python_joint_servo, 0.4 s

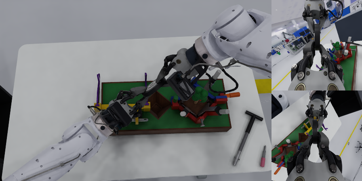R joints 36 -76 -60 -75 -53 -33 -54, 457 -21 331, -16 70 -69, 66 60 46, 13. L joints 55 -42 -21 -99 66 7 31, 447 22 289, 49 -83 28, -69 -56 -46, 13. Camera 139 72 1019, 39 -2 -92, -6 -100 0
right.servo_j([0.627, -1.329, -1.055, -1.311, -0.917, -0.573, -0.947])
right.gripper.move(0.013)
left.servo_j([0.956, -0.733, -0.375, -1.734, 1.155, 0.118, 0.545])
left.gripper.move(0.013)

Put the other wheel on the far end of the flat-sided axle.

right.servo_j([0.629, -1.330, -1.056, -1.310, -0.916, -0.574, -0.950])
right.gripper.move(0.000)
left.servo_j([0.955, -0.736, -0.375, -1.728, 1.156, 0.116, 0.549])
left.gripper.move(0.027)
